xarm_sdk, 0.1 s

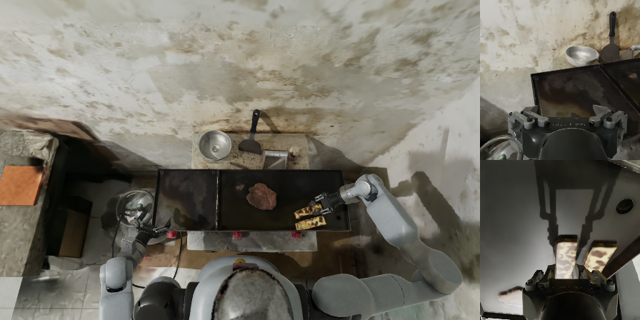R 342 -304 81, -16 58 -80, -94 -33 -5, 35. L 298 341 180, 79 -23 -57, -26 -97 2, 102. Camera 74 30 1326, 38 -1 -93, 1 -100 2
right.set_servo_cartesian([342.1, -304.3, 81.3, -176.8, 36.9, -68.9])
right.set_gripper_position(294)
left.set_servo_cartesian([298.3, 341.0, 180.3, 177.9, -55.2, -13.4])
left.set_gripper_position(850)

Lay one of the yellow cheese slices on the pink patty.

right.set_servo_cartesian([342.1, -304.3, 81.3, -176.9, 36.8, -69.0])
right.set_gripper_position(268)
